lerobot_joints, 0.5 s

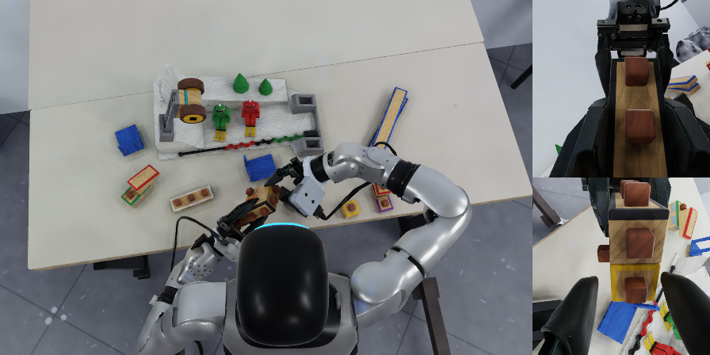R joints -84 -66 78 -10 22 -27 43, 224 6 130, -17 76 -63, 51 62 60, 44. L joints 11 37 -14 -17 13 -44 -6, 192 40 125, 57 -76 30, -50 -61 -61, 31. Camera -32 36 1013, 31 -1 -95, -4 -100 0
{"right_j1.pos": -83.9, "right_j2.pos": -66.0, "right_j3.pos": 77.5, "right_j4.pos": -10.2, "right_j5.pos": 21.9, "right_j6.pos": -27.0, "right_j7.pos": 43.1, "right_grip.pos": 54, "left_j1.pos": 11.0, "left_j2.pos": 36.9, "left_j3.pos": -14.4, "left_j4.pos": -17.5, "left_j5.pos": 13.5, "left_j6.pos": -44.1, "left_j7.pos": -5.7, "left_grip.pos": 38}

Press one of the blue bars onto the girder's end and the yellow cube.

{"right_j1.pos": -84.0, "right_j2.pos": -72.2, "right_j3.pos": 76.8, "right_j4.pos": -7.8, "right_j5.pos": 27.1, "right_j6.pos": -32.5, "right_j7.pos": 46.6, "right_grip.pos": 56, "left_j1.pos": 11.0, "left_j2.pos": 36.9, "left_j3.pos": -14.7, "left_j4.pos": -17.6, "left_j5.pos": 13.4, "left_j6.pos": -44.3, "left_j7.pos": -5.8, "left_grip.pos": 22}
